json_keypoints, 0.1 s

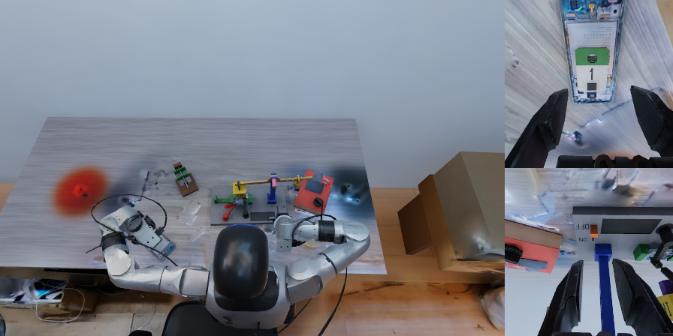R 234 -102 112, 50 2 -87, -4 100 0, 27. L 182 373 75, -2 2 -100, -77 63 3, 60. Camera -99 -28 1049, 50 3 -87, 2 -100 -2
{"right": {"points": [173.9, -105.2, 216.4, 234.7, -125.5, 112.3, 232.7, -79.0, 112.5]}, "left": {"points": [183.9, 370.7, 195.4, 150.7, 398.3, 76.5, 212.7, 347.6, 74.5]}}

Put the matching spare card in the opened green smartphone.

{"done": true}
